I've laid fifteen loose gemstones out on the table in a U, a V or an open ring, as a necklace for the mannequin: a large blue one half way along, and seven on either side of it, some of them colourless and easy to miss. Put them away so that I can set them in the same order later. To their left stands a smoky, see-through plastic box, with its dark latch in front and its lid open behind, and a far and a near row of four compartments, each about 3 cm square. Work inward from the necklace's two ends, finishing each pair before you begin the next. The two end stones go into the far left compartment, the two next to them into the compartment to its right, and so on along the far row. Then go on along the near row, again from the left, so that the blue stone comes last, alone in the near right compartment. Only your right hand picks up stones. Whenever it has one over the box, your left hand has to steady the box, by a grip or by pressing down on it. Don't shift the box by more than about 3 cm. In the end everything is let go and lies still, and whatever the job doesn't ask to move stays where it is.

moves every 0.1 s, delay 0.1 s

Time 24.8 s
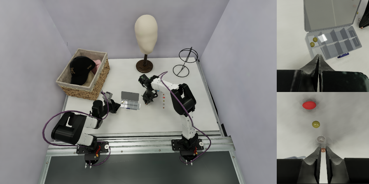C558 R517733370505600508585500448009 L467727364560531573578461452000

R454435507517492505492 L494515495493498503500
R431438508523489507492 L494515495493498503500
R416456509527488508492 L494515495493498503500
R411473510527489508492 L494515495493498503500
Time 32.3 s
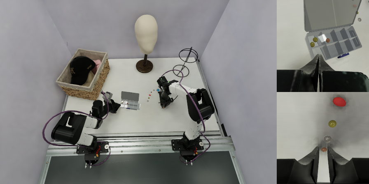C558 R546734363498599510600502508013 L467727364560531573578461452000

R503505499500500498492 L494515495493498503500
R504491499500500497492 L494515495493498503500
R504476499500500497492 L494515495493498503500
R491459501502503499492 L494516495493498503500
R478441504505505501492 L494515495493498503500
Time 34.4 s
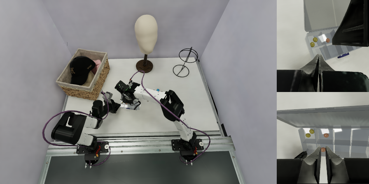C558 R478725368489591539595521476009 L467727364560531573578461452000

R496489514505503502492 L494516495493498503500
R498501509503502500492 L494515495493498503500
R502513504500502497492 L494515495493498503500
R505522501498501495492 L494515495493498503500
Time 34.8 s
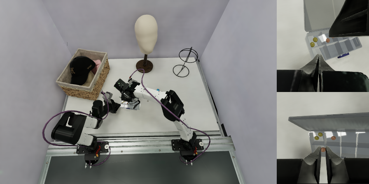C558 R476722371488589544593526475009 L467727364560531573578461452000

R506520499497501496492 L494515495493498503500
R504513499498500497492 L494516495493498503500
R504505500 L494516495493498503500
R503503500 L494515495493498503500
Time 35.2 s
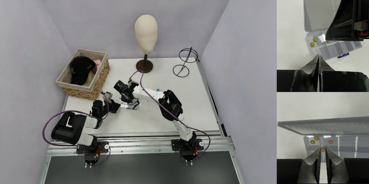C558 R477726371491590543594522474009 L467727364560531573578461452000

R503503500 L494515495493498503500
R503503500 L494515495493498503500
R503503500 L494515495493498503500
R503503500 L494515495493498503500
R503503499 L494515495493498503500
R502503499 L494515495493498503500
R502503498 L494516495493498503500
R502503498 L494515495493498503500
R502503498 L494515495493498503500
R502507498499500499514 L494516495493498503500
R502511498499500499507 L494515495493498503500
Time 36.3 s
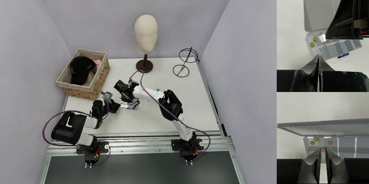C558 R477726372491590543594522473009 L467727364560531573578461452000

R502497498499500499506 L494515495493498503500
R502482498 L494515495493498503500
R515467496497501499500 L494515495493498503500
R527454495494502499500 L494515495493498503500
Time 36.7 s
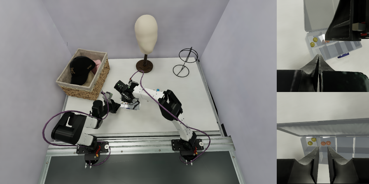C558 R478726371492590542594520473016 L467727364560531573578461452000

R553459491490504498510 L494516495493498503500
R574461487487504499510 L494515495493498503500
R586468489485505500508 L494515495493498503500
R591479489483504499500 L494515495493498503500
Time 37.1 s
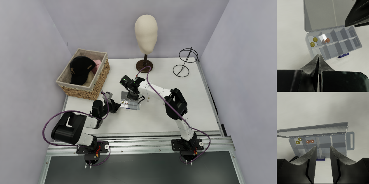C558 R493719372498594535593514465025 L467727364560531573578461452000

R572503503482503498500 L494515495493498503500
R555526513481501497500 L494515495493498503500
R529538508482499498500 L494515495493498503500
R511546500483498499500 L494516495493498503500
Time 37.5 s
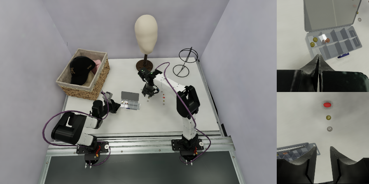C558 R518720377504598521589506455026 L467727364560531573578461452000

R497528494489497501500 L494515495493498503500
R490508493495497503500 L494515495493498503500
R490494497499497504500 L494515495493498502500
R491491498500498504500 L494515495493498502500
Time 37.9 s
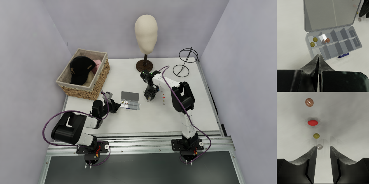C558 R521731377508599508589497454026 L467727364560531573578461452000

R491492498500498504500 L494515495493498503500
R491492498500498504500 L494515494493498503500
R492498499500498503500 L494515494493498503500
R493504499501498502500 L494515495493498503500
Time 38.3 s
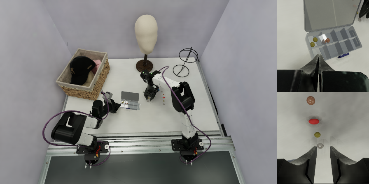C558 R520731377506600508589498455026 L467727364560531573578461452000

R495508500 L494515495493498503500
R498512500 L494515495493498503500
R501513498 L494515495493498503500
R503514495 L494515495493498502500
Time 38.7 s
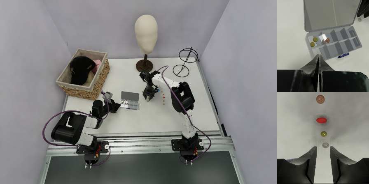C558 R518731378503599510590502456026 L467727364560531573578461452000

R504513494 L494515495493498503500
R504512493497500499500 L494515495493498503500
R504511493497500499500 L494515494493498503500
R505511493497500498500 L494515495493498503500
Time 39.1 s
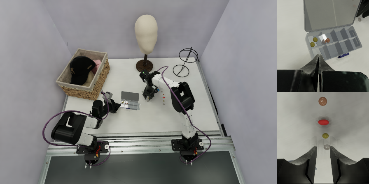C558 R518732379503599511590503456026 L467727364560531573578461452000

R505511493497500498500 L494515495493498502500
R505509494497500498500 L494515495493498503500
R503507496 L494515495493498503500
R502505498 L494515494493498502500
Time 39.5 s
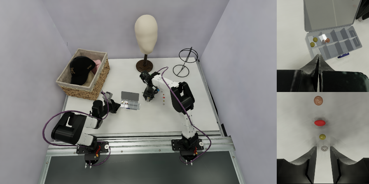C558 R519733377504599510590501456026 L467727364560531573578461452000

R501503499 L494515495493498502500
L494515495493498503500
L494515494493498503500
L494515494493498503500
L494515495493498503500
R501503500500501500475 L494515495493498502500
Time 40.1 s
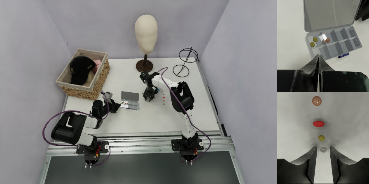C558 R519734377504600509590500456026 L467727364560531573578461452000

R501505500500501500475 L494515495493498503500
R501505499499500499484 L494515495493498503500
R502505498499500499489 L494515495493498503500
R502491497499500499489 L494515495493498503500
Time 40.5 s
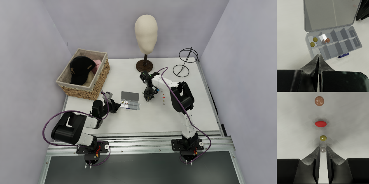C558 R518734377503600509590501456012 L467727364560531573578461452000

R503476498499500499489 L494515495493498502500
R496458497505493498490 L494515495493498503500
R489440498511487499490 L494515495493498503500
R462436498522476499490 L494515495493498503500
R439433495530468500490 L494515495493498502500
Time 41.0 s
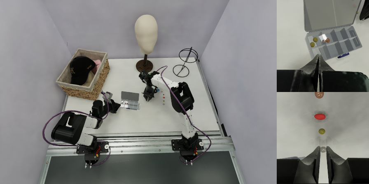C558 R517730376505599510592499462012 L467727364560531573578461452000

R423448495535464501490 L494515495493498502500
R417465497537463502490 L494515495493498503500
R437485506534469502490 L494515494493498503500
R457497514532474503490 L494515494493498503500
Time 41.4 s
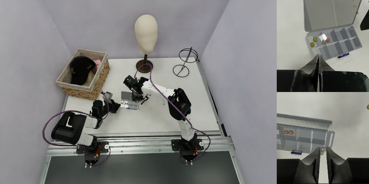C558 R494721367496594534600504501012 L467727364560531573578461452000

R480496519524484502490 L494515495493498502500
R489484522519492504490 L494515495493498502500
R488472522515497506490 L494516494493498503500
R491474517511500506490 L495515494493498502500
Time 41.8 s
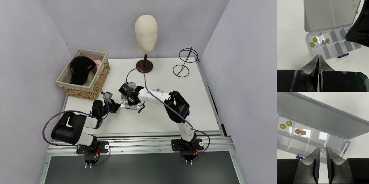C558 R489727367490588546598500520012 L467727364560531574578461452000

R494475513509501505490 L494515494493498502500
R496476511508501505490 L494515495493498502500
R497484508506501503490 L494515494493498502500
R498495506503501501490 L495515494493498502500
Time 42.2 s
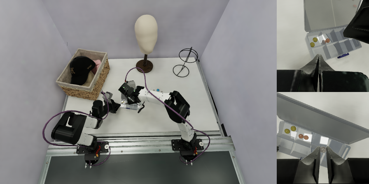C558 R487725370488585551598501521012 L467727364560531574579461452000

R500508502500501499490 L495515494493498502500
R502518499497500496490 L495515494493498502500
R502518499497500497490 L495515494493498502500
R502517499497500497490 L495515494493498502500
R501517498497500497490 L495515494493498502500
R501517498497500497490 L495515494493498502500
R502517498497500497490 L495515494493498502500
R502518498497500497490 L495515494493498502500
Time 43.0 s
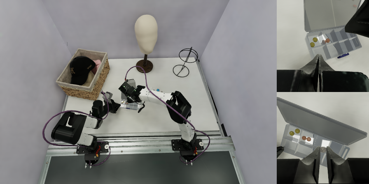C558 R487722371487583554598502521012 L467727364560531574579461452000

R502516498497500497490 L495515494493498502500
R501512498498500498490 L495515494493498502500
R501505498 L495515494493498502500
L495515494493498502500
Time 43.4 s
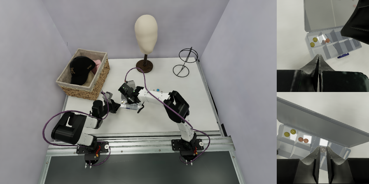C558 R487727371489585552598500520012 L467727364560531574579461452000

R499498499 L495515494493498502500
R499497500 L495515494493498502500
R499497500 L494515494493498502500
R499497500 L494515494493498502500
R499497500 L495515494493498502500
R499497500 L495515494493498502500
R499497500 L495515494493498502500
R499497500 L495515494493498502500
R499497500 L495515494493498502500
R499498500500500500514 L495515494493498502500
R499500500500500500507 L495515494493498502500
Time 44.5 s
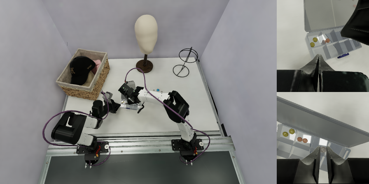C558 R488727370490585551598500521012 L467727364560531574579461452000

R499486500500500500506 L495515494493498502500
R499472500 L495515494493498502500
R515464500497500500500 L495515494493498502500
R529457500495499500500 L495515494493498502500
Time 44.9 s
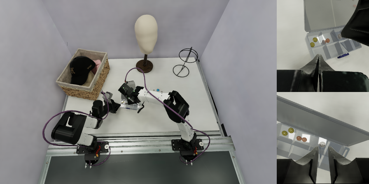C558 R488726370490586551598499521019 L467727364560531574579461452000

R555463499491498498507 L495515494493498502500
R575471499488497496507 L495515494493498502500
R587488494484495494506 L495515494493498502500
R591501488480493492500 L495515494493498502500
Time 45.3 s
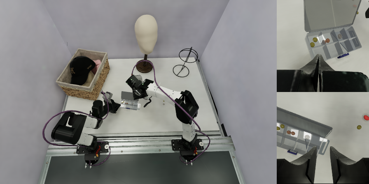C558 R502714373490588546598502519025 L467727364560531574579461452000

R587510485478491492500 L494515494493498502500
R584514484477490493500 L494515494493498502500
R577524483478489494500 L495515494493498502500
R572533483479489495500 L495515494493498502500
